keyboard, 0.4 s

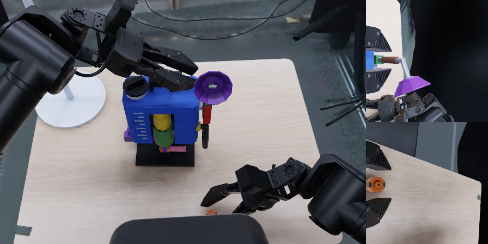R 65 875 288, -69 71 -15, -21 0 98, 49. L 15 593 489, 87 49 -1, -2 0 -100, 29. Camera 906, 0 84 54, 100 0 0

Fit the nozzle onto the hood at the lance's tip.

R> x49
